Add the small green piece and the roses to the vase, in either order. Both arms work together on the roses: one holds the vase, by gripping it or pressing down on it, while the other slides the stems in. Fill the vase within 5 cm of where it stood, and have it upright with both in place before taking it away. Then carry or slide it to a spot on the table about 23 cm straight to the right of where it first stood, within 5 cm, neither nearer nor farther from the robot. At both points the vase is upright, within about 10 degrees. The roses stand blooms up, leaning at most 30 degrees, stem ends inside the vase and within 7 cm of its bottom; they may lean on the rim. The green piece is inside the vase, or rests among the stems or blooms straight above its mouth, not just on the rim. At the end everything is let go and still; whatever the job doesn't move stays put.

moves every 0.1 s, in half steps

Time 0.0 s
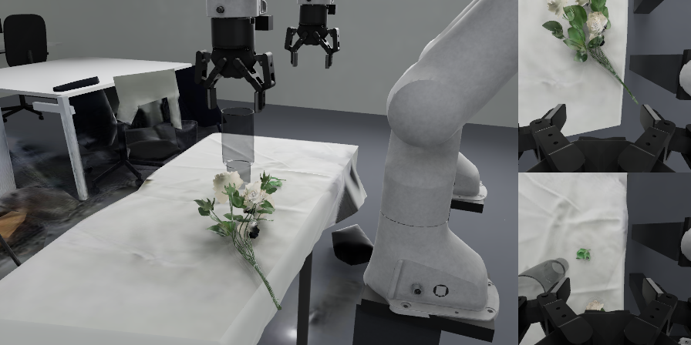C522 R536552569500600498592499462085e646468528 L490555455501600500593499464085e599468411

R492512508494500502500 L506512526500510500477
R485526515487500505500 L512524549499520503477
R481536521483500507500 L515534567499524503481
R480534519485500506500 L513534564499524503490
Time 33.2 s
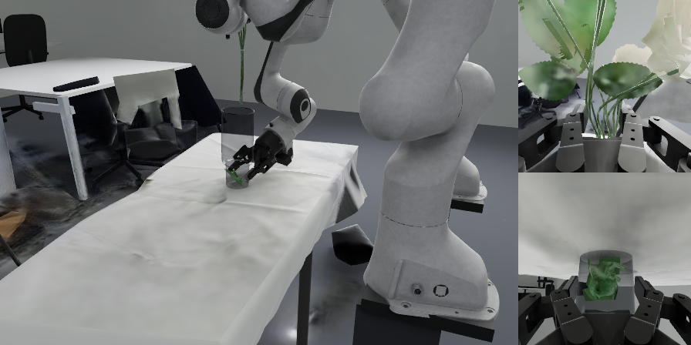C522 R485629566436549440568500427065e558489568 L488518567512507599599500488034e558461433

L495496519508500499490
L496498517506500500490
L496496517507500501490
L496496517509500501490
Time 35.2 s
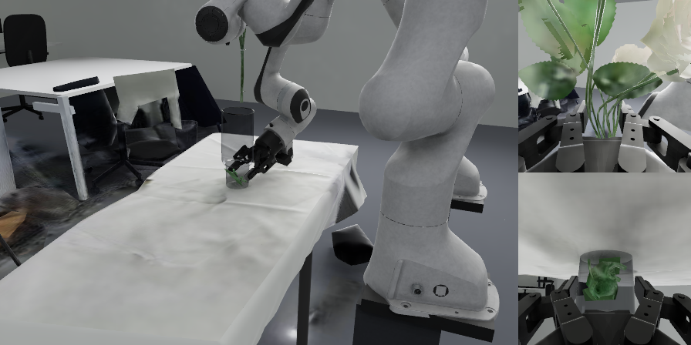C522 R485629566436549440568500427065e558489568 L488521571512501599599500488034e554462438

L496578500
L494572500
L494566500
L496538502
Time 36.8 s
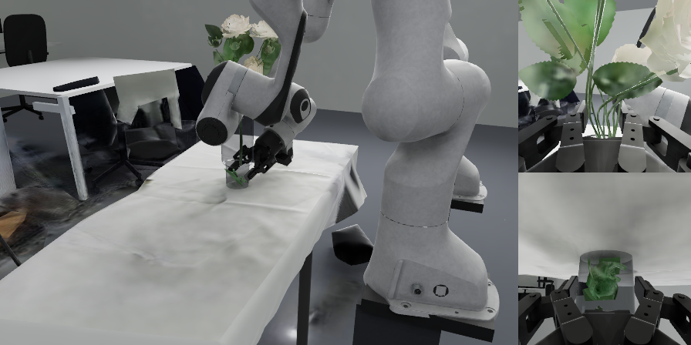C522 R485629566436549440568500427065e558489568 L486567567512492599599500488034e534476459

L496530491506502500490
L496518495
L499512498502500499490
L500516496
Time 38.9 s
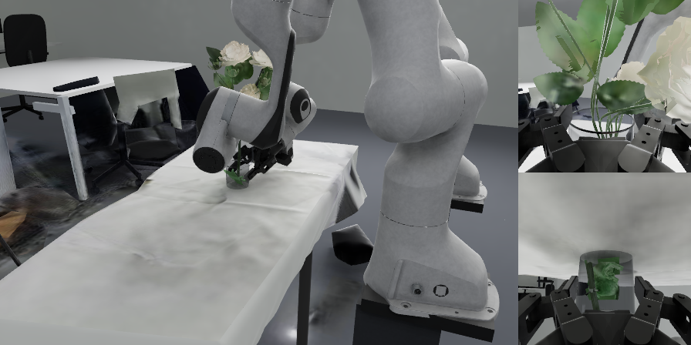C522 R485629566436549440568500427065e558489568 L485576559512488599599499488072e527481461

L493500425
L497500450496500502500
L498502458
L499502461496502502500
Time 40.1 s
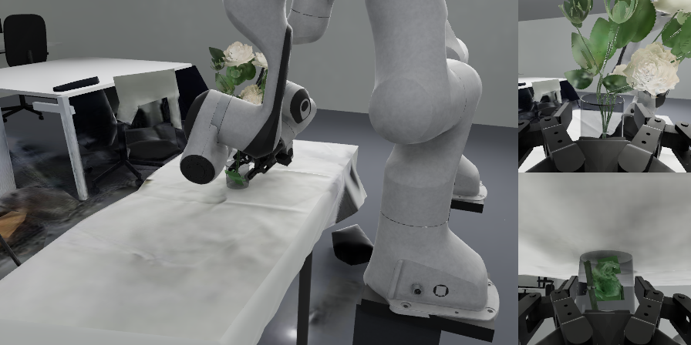C522 R486629566436549440568500427065e558489568 L482577539512492599599500488072e527476452

L498502486
L500500485
L501500491
L500500496
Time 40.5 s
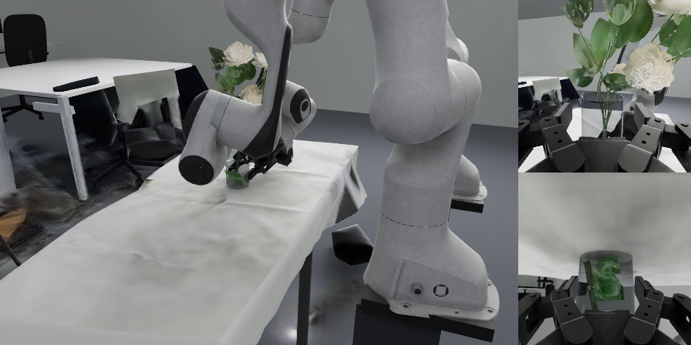C522 R486629566436549440568500427065e558489568 L482577536512493599599500488072e527476451

hold
hold
R508488518
R515476537
R525476561
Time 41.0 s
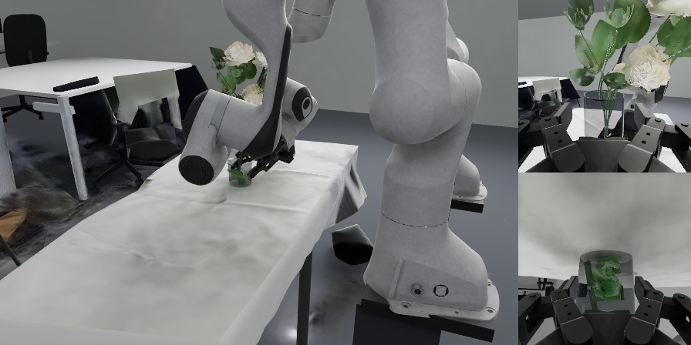C522 R487629569437550441568500427065e559489569 L482577536512493599599500488072e527476451

R525476565
R518484553
R516488554
R517490558
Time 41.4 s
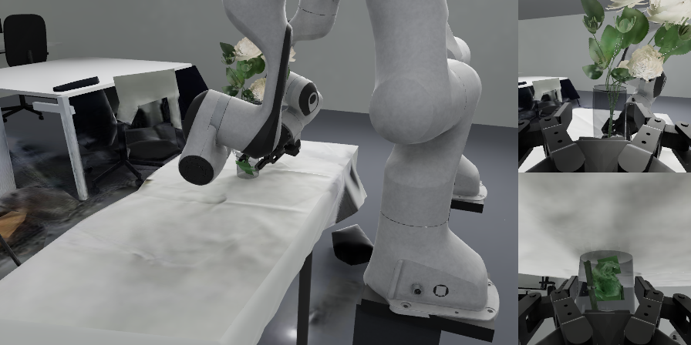C522 R493627583437550441568500427065e562489575 L482577536512493599599500488072e527476451

R518490560
R519488561
R518488560
R517488556
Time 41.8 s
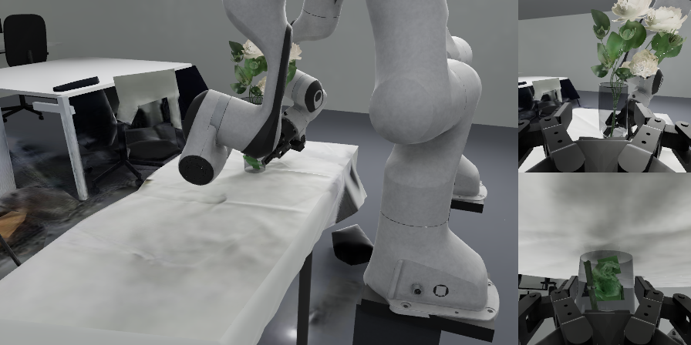C522 R498627595436550441568500427065e563491579 L482577536512493599599500488072e527476451

R520486559
R521488561
R518488560
R515490552
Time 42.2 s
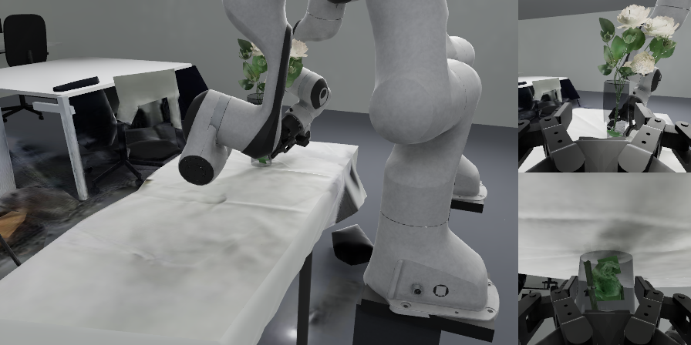C522 R503627609436550441568500427065e565494585 L482577536512493599599500488072e527476451

R512492540
R509492533
R507488527
R505488524
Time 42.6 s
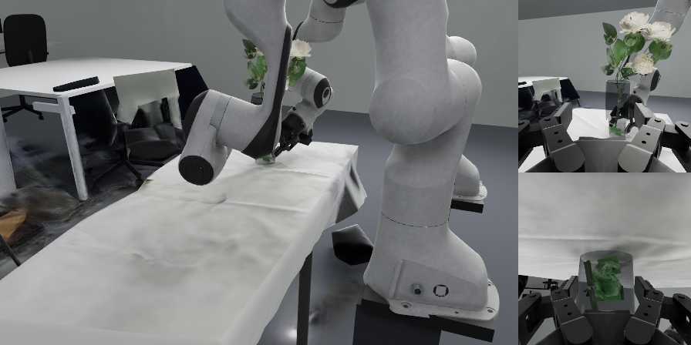C522 R506628615436550441568500427065e566497589 L482577536512493599599500488072e527476451

R500488515
R498494510
R499498507
R500498511
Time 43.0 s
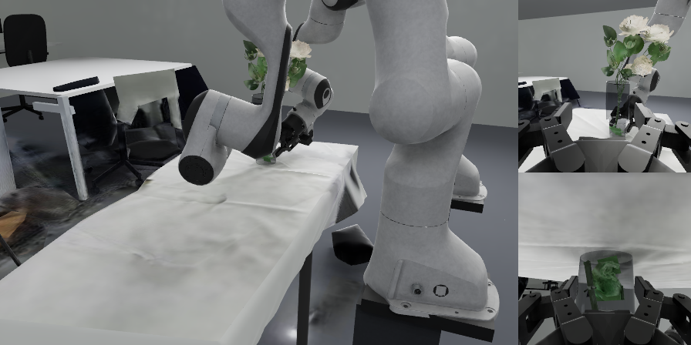C522 R507629617436549441568500427065e566498590 L482577536512493599599500488072e527476451

R501496513
R502498514
R502500510
R500500506
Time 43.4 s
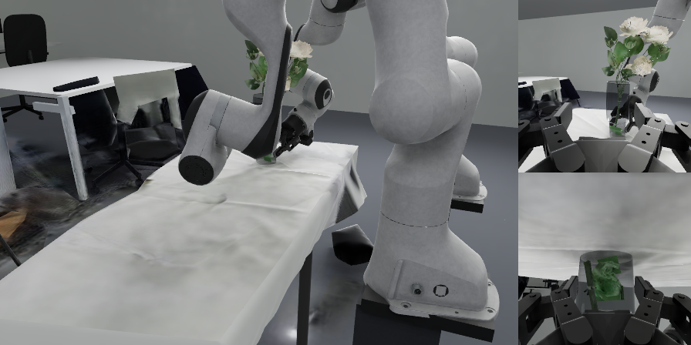C522 R507629619436548440568500427065e566499591 L482577536512493599599500488072e527476451

R500500504
R500500504
R500500504
hold
hold
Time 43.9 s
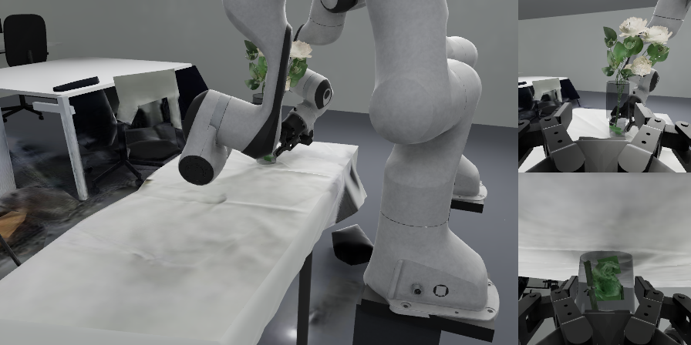C522 R507629619436549440568500427065e566500591 L482577536512493599599500488072e527476451

hold
hold
R500500500500500500519
R501500502500500500519
R501500502500500500519
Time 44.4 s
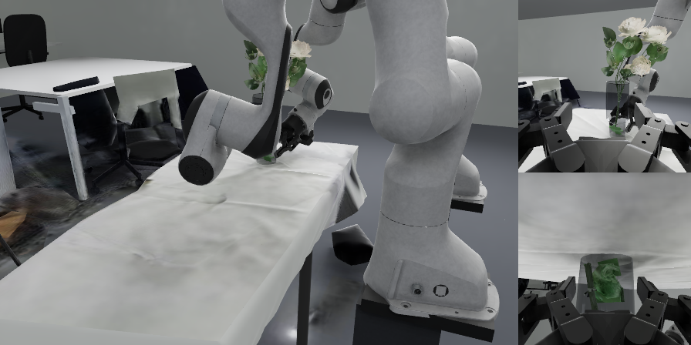C522 R507630620436549441568500427076e566500591 L482577536512493599599500488072e527476451

R498494496498498501512
R513482510
R528474525
R543462541
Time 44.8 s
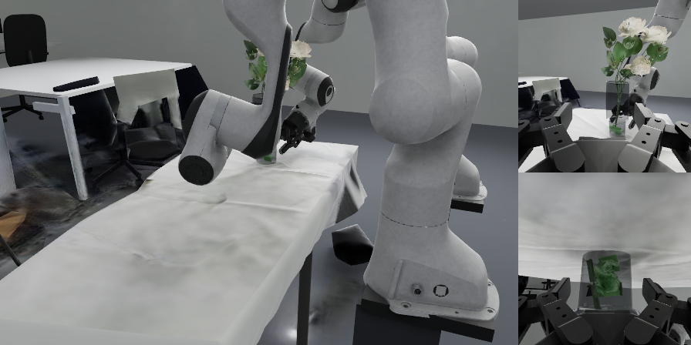C522 R511627623437549440569500427084e567499592 L482577536512493599599500488072e527476451

R547460541
R526476522
R530470526
R545460540
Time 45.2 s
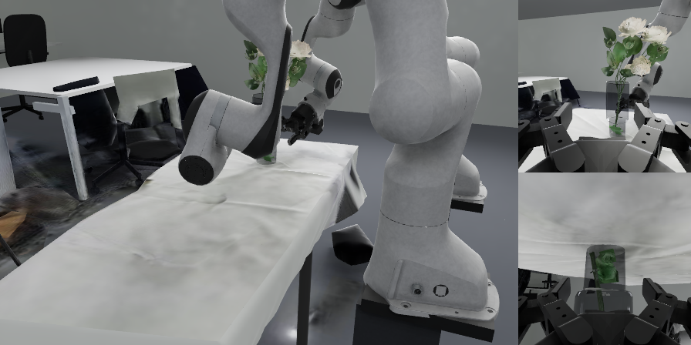C522 R518621630437549440569500428084e572496594 L482577536512493599599500488072e527476451

R553448550
R545454540
R515486511
hold
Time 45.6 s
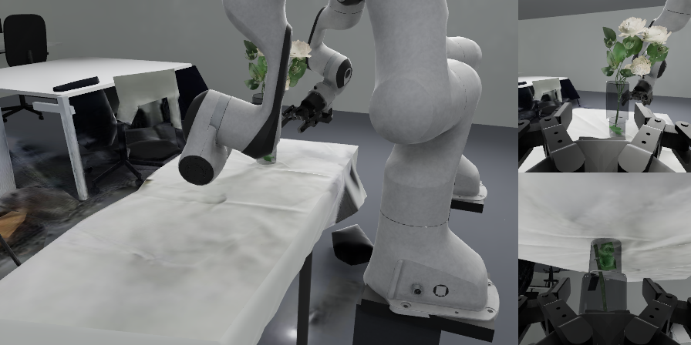C522 R525614637437549440569500427084e576494595 L482577536512493599599500488072e527476451

R496502495
hold
hold
hold
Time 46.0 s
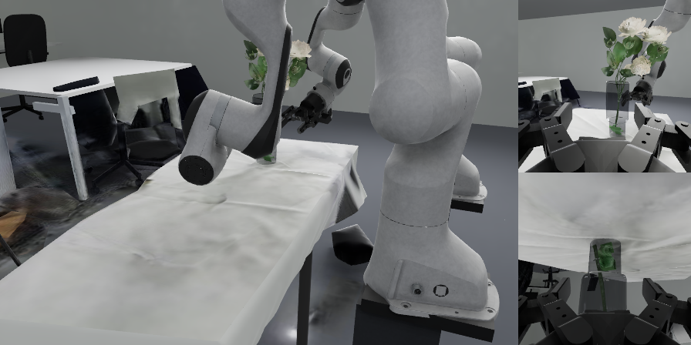C522 R525614636437549440569500427084e576494595 L482577536512493599599500488072e527476451

hold
hold
hold
hold
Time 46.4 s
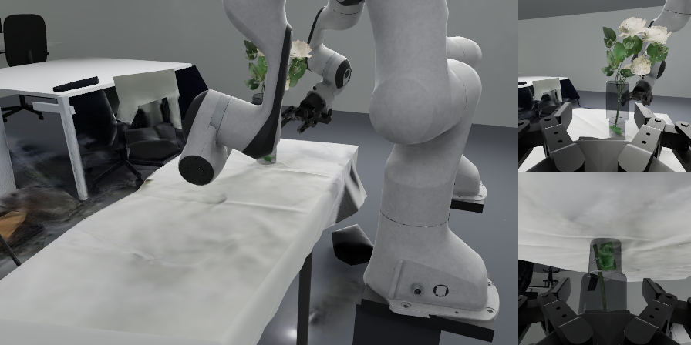C522 R525614636437549440569500427084e576494595 L482577536512493599599500488072e527476451

hold
hold
hold
hold
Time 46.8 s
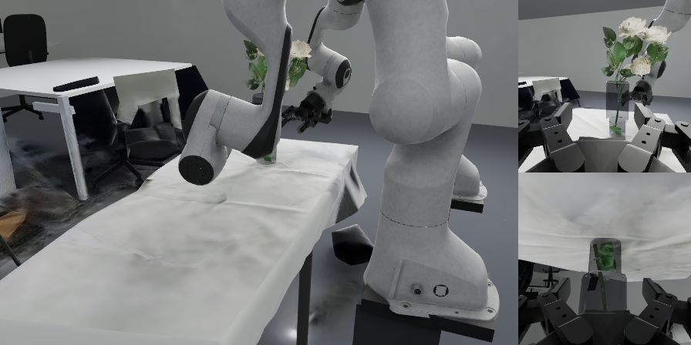C522 R525614636437549440569500427084e576494595 L482577536512493599599500488072e527476451

hold
hold
hold
hold
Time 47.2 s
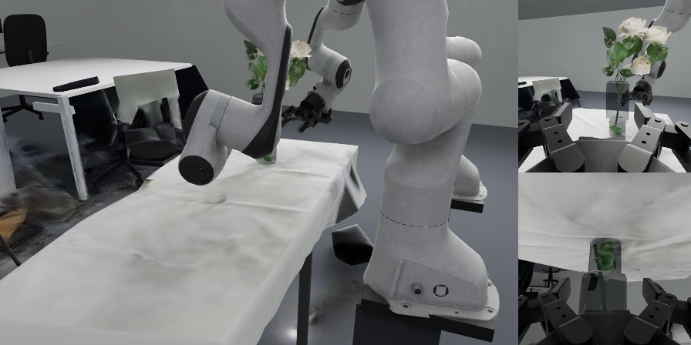C522 R525614636437549440569500427084e576494595 L482577536512493599599500488072e527476451

done
